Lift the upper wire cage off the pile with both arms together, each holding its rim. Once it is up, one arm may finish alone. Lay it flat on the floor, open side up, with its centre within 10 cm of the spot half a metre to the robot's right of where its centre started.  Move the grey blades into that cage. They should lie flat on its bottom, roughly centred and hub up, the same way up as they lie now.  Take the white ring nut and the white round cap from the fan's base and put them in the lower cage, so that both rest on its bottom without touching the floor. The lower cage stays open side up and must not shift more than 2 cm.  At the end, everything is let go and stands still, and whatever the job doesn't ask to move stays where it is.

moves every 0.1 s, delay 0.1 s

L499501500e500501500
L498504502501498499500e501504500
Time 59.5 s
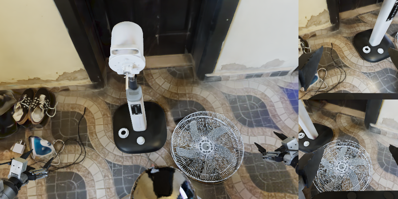C565 R615747322461556573589501546093e624710178 L395748308527557578594500467093e407719165

L495508504501496497500e502508501
L493512506501495495500e503512501
L491516508502493493500e503516503
L489522510502492492500e506519503
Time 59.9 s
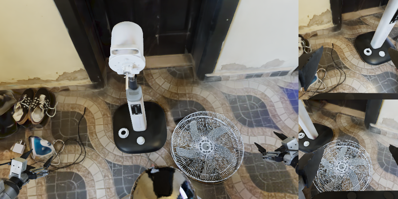C565 R615747322461556573589501546093e624710178 L393751310525554580596496472093e408722166

L490528511502491491500e506523504
L491532513502490489500e507526506
L494539515502489488500e509529507
L498544518501489487500e509531510
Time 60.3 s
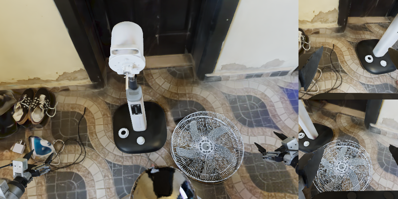C565 R615747322461556573589501546093e624710178 L388763315521548585598484485093e410731168

L505550519499489486500e509533513
L511555522499490485500e509534515
L521559524498491485500e510535518
L530563527496491485500e511536521
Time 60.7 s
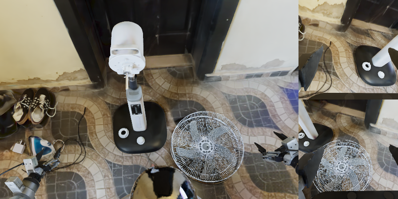C565 R615747322461556573589501546093e624710178 L390783323516545588594466500093e414744173

L542564529495493485500e512537525
L553564531494495485500e512536528
L563563531493496486500e512535531
L575559531492499487500e512533534
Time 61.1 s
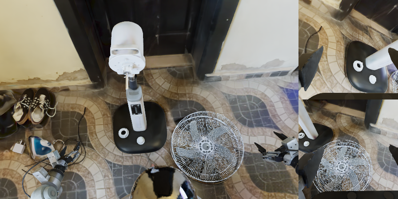C565 R615747322461556573589501546093e624710178 L407809335517548586584448513093e418758183

L585555529491501488500e512532537
L591549528491503490500e512529539
L597543524491505492500e512527541
L600537519491507494500e512524543
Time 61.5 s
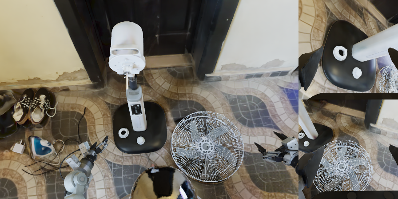C565 R615747322461556573589501546093e624710178 L445833349527556578575437520093e423771200

L601532513491508496500e512521544
L598527507491510499500e512518545
L593522502492511501500e511515545
L586518498493511503500e511512544
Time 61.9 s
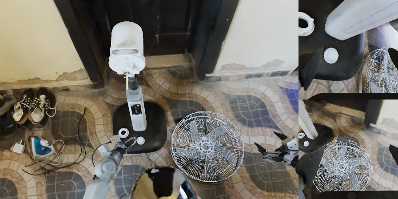C565 R615747322461556573589501546093e624710178 L479844353536564568576437519093e426778216

L578516493494511505500e511509543
L569514490495511506500e510506541
L559512489496511508500e510504540
L549511489497511509500e509502537
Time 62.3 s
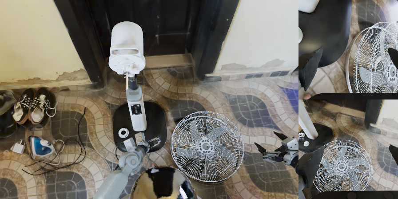C565 R615747322461556573589501546093e624710178 L512851350540574555584446511093e430782234

L541509489498510509500e508500534
L531509490499508509500e507499530
L525508491499507508500e506498526
L519507492500506507500e505498521
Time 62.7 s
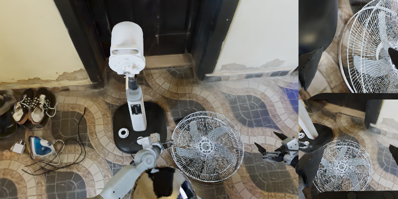C565 R615747322461556573589501546093e624710178 L524854347537579549590456503093e433782245

L513505495500505506500e504498517
L508504496500504504500e503498512
L505501499500502502500e501499507
L502501499e501499503
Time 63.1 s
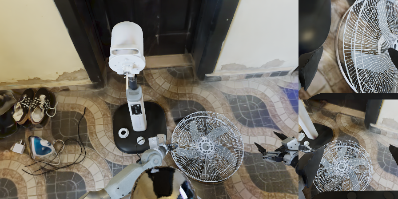C565 R615747322461556573589501546093e624710178 L529856345535582546593462497093e434781251

hold
hold
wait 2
R501502501500501501500e500501501
R506507505500503504500e502505502
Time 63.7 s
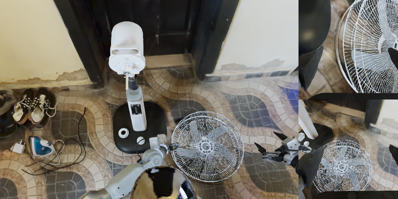C565 R615747322461556573589501546093e624711178 L529856345534582546593463497093e434781252

R512515510500506508500e503510505
R518524515500510512500e505515508
R521535517499512514500e505519510
R523548518497514516500e507522513
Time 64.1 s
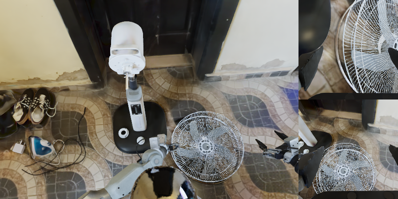C565 R620754326462552577592513537093e625715180 L529856345534582546593463497093e434781252

R523560517495515518500e508524516
R521573515492516518500e508525519
R518585511490516517500e509525521
R512594506487515515500e509524523
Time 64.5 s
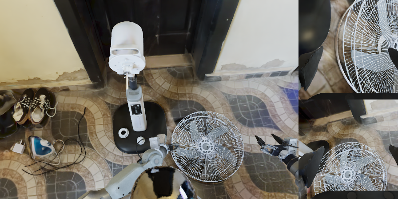C565 R629779333467550580592537514093e628724187 L529856345534582546593463497093e434781252

R507600498484515514500e508523524
R502600491483514512500e508521524
R498599484482512509500e508518524
R497593478481510506500e507516524
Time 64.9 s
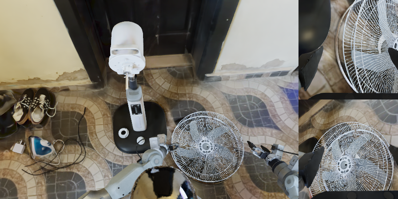C565 R631818332474562574584553485093e631732196 L529856345534582546593463497093e434781252

R497582474482508504500e506513522
R497570473484506502500e506510519
R499557475487505501500e505508516
R500540480490503500500e503506512
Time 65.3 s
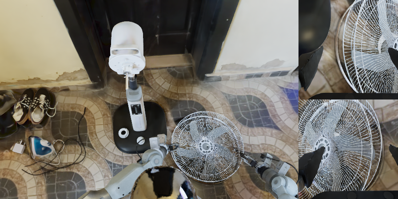C565 R630849322478577560578550464093e633737203 L529856345534582546593463497093e434781252

R501524487494502500500e502503507
R501509496e501501504
R501502499
hold
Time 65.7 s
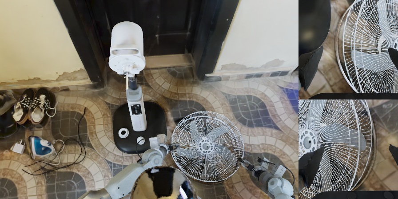C565 R630858317480581555577548458093e634739206 L529856345534582546593463497093e434781252

hold
hold
R500506504500500500485 L503506503501500500484
R499512508500500500485 L505512505501500500484
R498516510501500500471 L507516506500500501471
